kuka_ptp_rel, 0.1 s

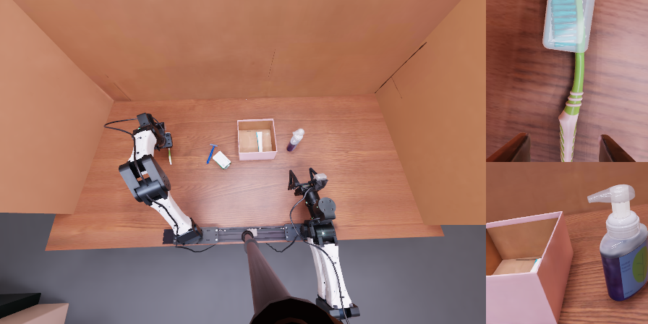R joints 4 2 2 -7 -7 12, 239 -215 168, 97 18 -13, 15 -97 -21, 91. L joints 22 124 94 -43 1 11, 447 425 45, 27 8 -96, 18 -98 -3, 35. Camera 36 39 894, 33 -1 -94, -3 -100 0

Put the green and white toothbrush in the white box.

L: PTP_REL {A1 0.06, A2 -0.04, A3 -0.08, A4 0.12, A5 0.07, A6 0.00}
L: GRIP(35.3)
